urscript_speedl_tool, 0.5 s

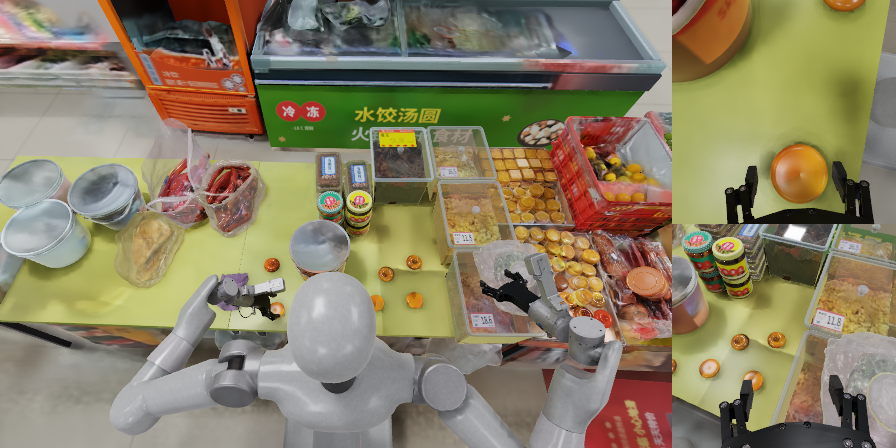R 419 878 362, -30 57 76, 92 -2 38, 71. L -232 1230 413, 49 86 13, 25 0 -97, 71. Camera 1284, -1 85 52, 100 1 0

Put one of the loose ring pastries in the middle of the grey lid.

speedl(in_tool([0.000, 0.001, 0.004, 0.00, 0.00, 0.00]), a=5) # right
rq_move(0) # right
speedl(in_tool([-0.002, 0.006, 0.004, -0.02, -0.01, 0.02]), a=5) # left
rq_move(0) # left
